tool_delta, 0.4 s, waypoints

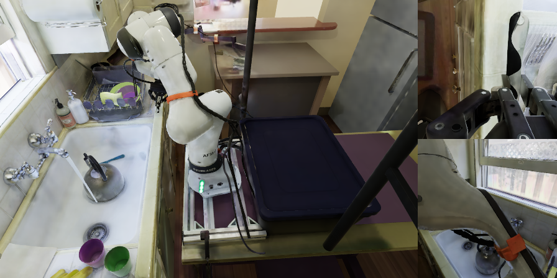R -306 802 1189, -26 97 -2, -96 -26 -11, 18. Camera 862, 0 67 74, 100 0 0

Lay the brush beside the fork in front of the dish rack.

R487514525497501504482
